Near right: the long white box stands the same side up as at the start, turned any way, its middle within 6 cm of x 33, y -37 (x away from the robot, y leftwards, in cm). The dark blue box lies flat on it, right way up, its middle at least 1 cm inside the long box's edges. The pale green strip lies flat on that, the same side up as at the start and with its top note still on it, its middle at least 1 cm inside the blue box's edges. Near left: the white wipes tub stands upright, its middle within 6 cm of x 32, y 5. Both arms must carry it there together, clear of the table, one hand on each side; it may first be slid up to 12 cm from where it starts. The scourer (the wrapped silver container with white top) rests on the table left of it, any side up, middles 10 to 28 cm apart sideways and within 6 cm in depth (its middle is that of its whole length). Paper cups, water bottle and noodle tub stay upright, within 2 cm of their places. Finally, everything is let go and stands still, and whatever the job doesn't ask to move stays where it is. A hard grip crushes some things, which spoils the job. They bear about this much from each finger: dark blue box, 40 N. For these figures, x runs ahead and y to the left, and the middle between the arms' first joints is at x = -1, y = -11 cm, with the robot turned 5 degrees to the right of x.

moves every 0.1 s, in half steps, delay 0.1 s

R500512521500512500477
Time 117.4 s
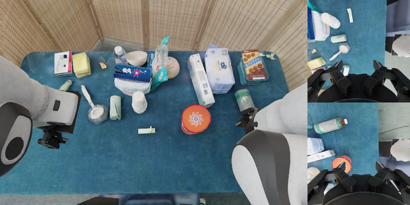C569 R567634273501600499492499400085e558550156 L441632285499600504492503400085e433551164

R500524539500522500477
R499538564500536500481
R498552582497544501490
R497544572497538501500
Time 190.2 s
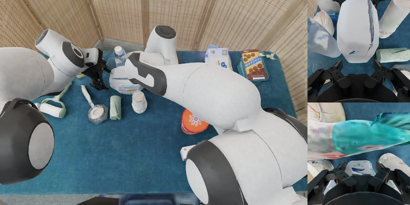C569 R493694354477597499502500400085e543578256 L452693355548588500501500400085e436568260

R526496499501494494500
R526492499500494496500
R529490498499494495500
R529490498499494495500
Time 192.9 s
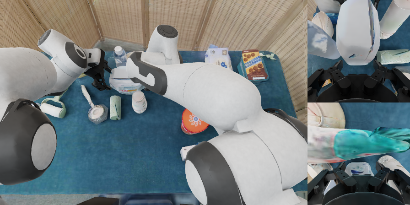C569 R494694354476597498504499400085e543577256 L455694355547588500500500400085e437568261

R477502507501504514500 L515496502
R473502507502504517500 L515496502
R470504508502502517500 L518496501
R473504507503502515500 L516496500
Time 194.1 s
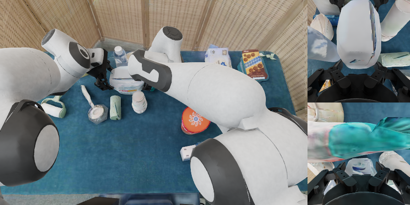C569 R491694355468595500501500400085e545577257 L457694356547589500500500400085e438568260

R489500498 L507496500
R492500498 L506496501
R492498498 L504496500
R492498498 L504496500
R492498498 L504496500
R492498498 L504496500
R492498498 L504496500
R492498498 L504496500
R492498498 L504496500
R492498498 L504496500
R492498498500498500479 L504496500498502499479
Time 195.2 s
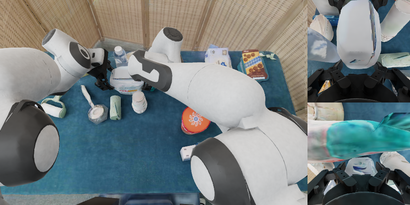C569 R491694355467595500501500400085e545578257 L457694356547589500500500400085e438568260

R492498498500498500479 L504496500498502499479
R490500497498498499481 L507498500498500499481
R492500498498500499481 L507498500499500497481
R492498498498500499481 L507496500499500497481
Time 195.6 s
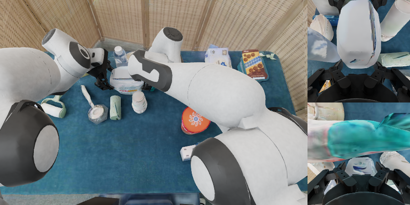C569 R491694355467595500501500400083e545577257 L457694356546589500500500400083e438567260

R492498498 L507496500
R490476497 L505474499
R489454496 L505452499
R482416492 L498414492
R477380484 L492380486
R453366466 L470368468
R432368449 L448370454
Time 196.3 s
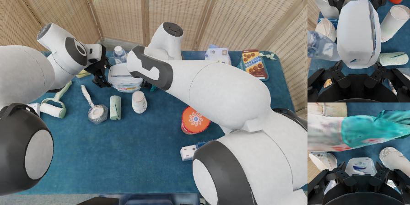C569 R489684356466594501502501400083e545574254 L455683356545589501500501400082e436563255

R417396433 L434400438
R413426424496502495490 L430430429496502495490
R424450423496502495490 L442456429496504495490
R441466415496504495490 L458472422497504494490
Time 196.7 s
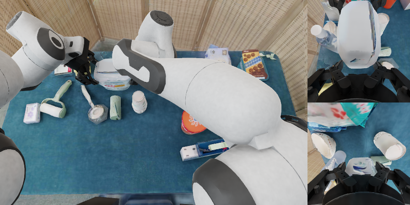C569 R477673350465594500503501400083e543569249 L443672350545589501502501400082e434556247

R452470407497504494490 L470476416499504495490
R463470409499506495490 L480476419499506495490
R475472400500506496490 L492478410501506494490
R488474393502506497490 L506480402503506495490
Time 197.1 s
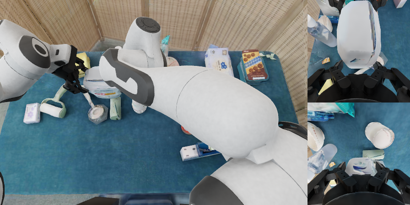C569 R469672339466594497504499400083e541564244 L435671338545589500503498400082e431551239

R497476394502506497490 L514482404503506495490
R506478390504506498490 L523484400503506495490
R510480388504506498490 L527484398505506496490
R510480392504506498490 L529486403505506496490
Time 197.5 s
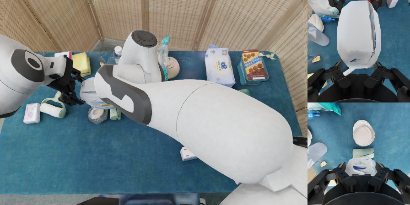C569 R469672325467594497504498400083e542558237 L435671325545589499502498400082e431547230

R511482390504506498490 L529486399505506496490
R512482389505506499490 L529486399505506496490
R509482397504506500490 L528486405505506496490
R510480395504504500490 L530486402505504496490
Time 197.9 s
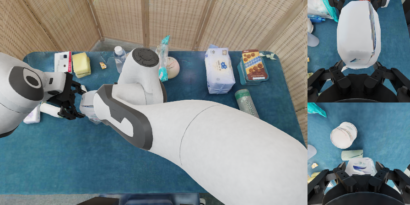C569 R470673313467594497503498400083e543553229 L436672313545589498502497400082e432545221

R511480393504504500490 L531486400506504494490
R510480399504504500490 L529484406506504494490
R509486397504504500490 L528492405506504494490
R509492397506504501490 L528498405507504495490
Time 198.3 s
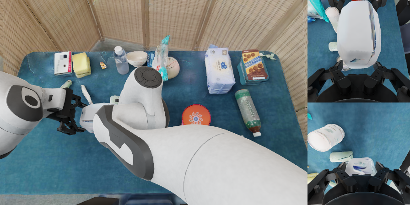C569 R473674298468595496503497400083e544549220 L438673298545589498501497400082e432542209

R507496405506504501490 L528500412507504495490
R506514413507504500490 L528520421507504495490
R506530422505502499490 L527536430506504494490
R505536436 L526544443506502494490
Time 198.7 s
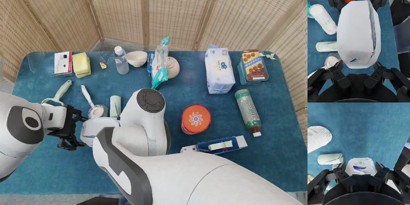C569 R474678287467595497503498400083e545547214 L439676287545590498501497400082e432542201

R505542456 L525548461506502494490
R502540476 L523546481506502494490
R499536490 L518542497506502494490
R495532497 L516540505504504493490
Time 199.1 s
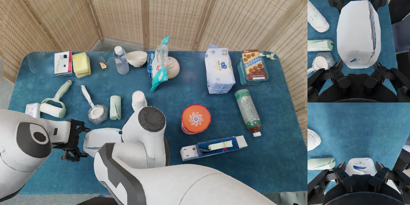C569 R475686279468595498503499400083e543547215 L441684279544590499502499400082e432542202

R493526500 L514532508504504493490
R492520502 L513528510503504495490
R493516505 L514522513504504493490
R492512507 L513520514504504493490
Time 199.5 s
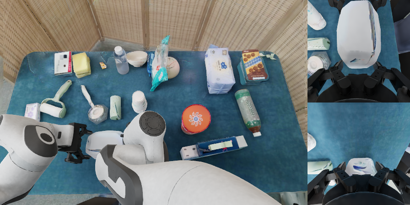C569 R475691278468595498503499400083e542549218 L441689278544590499502498400082e432542207

R492512507 L512518516504504493490
R490512508 L512518516504504493490
R490510508 L511516518504504493490
R489504510 L512510519504504493490
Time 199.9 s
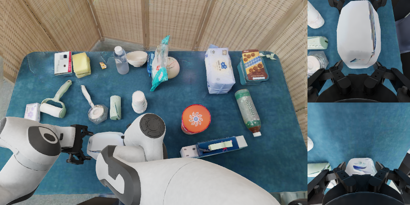C569 R476693278469595498503499400083e541550220 L441692277545590500502499400082e432542210

R490498513 L511504520503504495490
R490494513 L511500520503504495490
R490494513 L511500520503504495490
R491494511 L511500520501504494490
R491494511 L511500520501504494490
R489494510 L511500518501504494490
